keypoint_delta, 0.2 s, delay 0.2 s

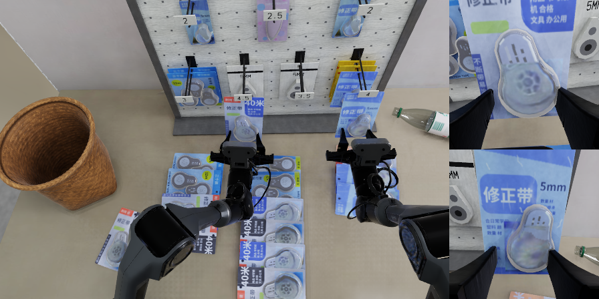R 258 784 465, 3 15 99, 100 -1 -3, 56. L -34 791 477, 8 16 98, 100 4 -9, 69. Camera 927, -9 87 48, 99 11 0

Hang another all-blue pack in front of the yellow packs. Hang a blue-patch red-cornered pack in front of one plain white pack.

R499515523543500499461500501 L508514525452493506534498496
